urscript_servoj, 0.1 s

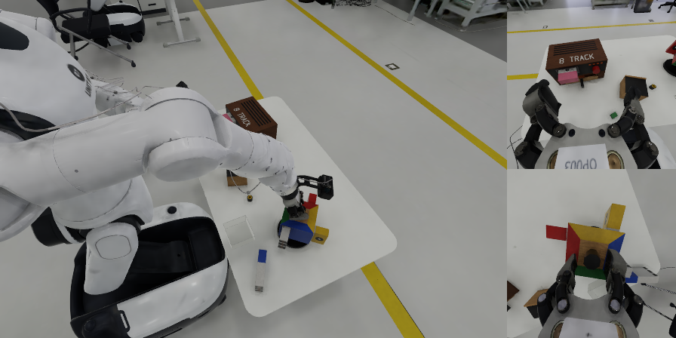R joints 10 -82 -72 -66 103 30 1, 573 -262 159, 38 -22 -90, -50 -87 0, 53. L joints 112 -42 -62 -119 53 33 2, 399 239 220, 95 -10 -29, -10 -99 0, 120. Camera 281 -559 865, 24 57 -78, 92 -39 0
servoj([0.1788, -1.4263, -1.2536, -1.1507, 1.7980, 0.5193, 0.0194]) # right
rq_move(143) # right
servoj([1.9577, -0.7313, -1.0778, -2.0713, 0.9223, 0.5833, 0.0328]) # left
rq_move(0) # left

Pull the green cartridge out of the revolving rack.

servoj([0.1829, -1.4267, -1.2532, -1.1551, 1.7972, 0.5183, 0.0187]) # right
rq_move(141) # right
